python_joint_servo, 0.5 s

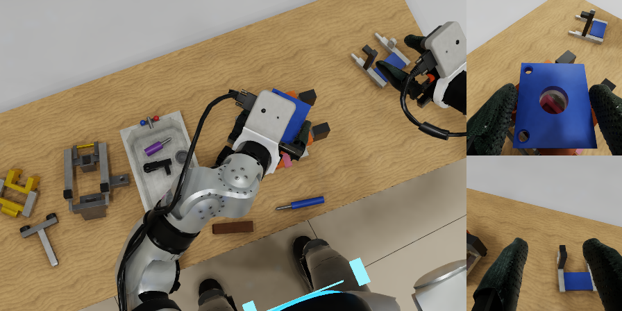R joints -1 -54 -31 -18 49 60 27, 325 -277 185, 85 29 -44, 32 -95 -1, 48. L joints -63 19 -37 -8 -90 70 46, 309 -91 155, 53 -62 -59, -76 -65 0, 62. Camera 85 78 951, 24 -10 -97, -38 -92 0
right.servo_j([-0.023, -0.940, -0.536, -0.317, 0.852, 1.043, 0.476])
right.gripper.move(0.048)
left.servo_j([-1.096, 0.339, -0.641, -0.142, -1.569, 1.218, 0.801])
left.gripper.move(0.062)

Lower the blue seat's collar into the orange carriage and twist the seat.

right.gripper.move(0.049)
left.servo_j([-1.074, 0.341, -0.658, -0.154, -1.531, 1.200, 0.774])
left.gripper.move(0.021)
